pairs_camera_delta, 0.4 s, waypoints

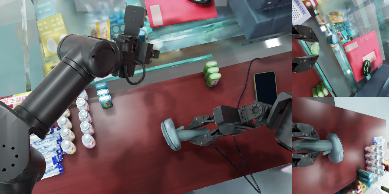R 154 121 982, -63 36 69, -14 -92 35, 34. L -3 -142 943, 15 -14 98, 97 21 -12, 39. Camera 1014, 0 -36 -93

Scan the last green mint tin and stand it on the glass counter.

R: position x=-2 y=+4 z=+11 rotation rx=-0.2 ry=-0.1 rz=+0.0 grip=-34 | L: position x=-16 y=-8 z=+18 rotation rx=+0.1 ry=-1.0 rz=+2.5 grip=-39
